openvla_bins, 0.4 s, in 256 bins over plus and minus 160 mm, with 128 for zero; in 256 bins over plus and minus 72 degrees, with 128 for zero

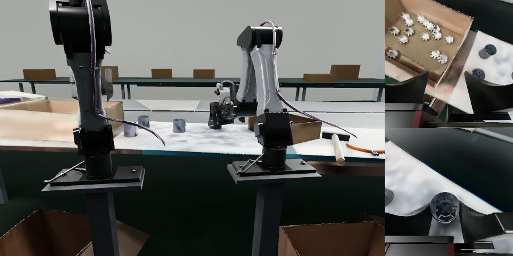R 100 -27 1059, -48 3 88, 87 -13 48, 54. L -360 -111 863, -26 20 94, 95 -9 29, 83. Camera 286, 0 -96 -27

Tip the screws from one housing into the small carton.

128 128 128 128 128 128 126 128 128 128 128 128 128 245
